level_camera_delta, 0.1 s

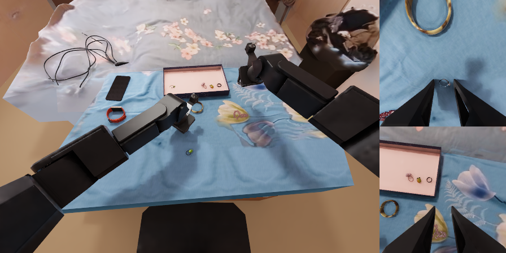R 220 442 484, -12 85 52, 98 0 22, 32. L -27 537 321, 12 98 15, 79 0 -62, 39. Base. Camera 550, 0 86 51, 100 0 0

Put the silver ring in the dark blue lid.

R500500500500500500501 L500500499500500500462
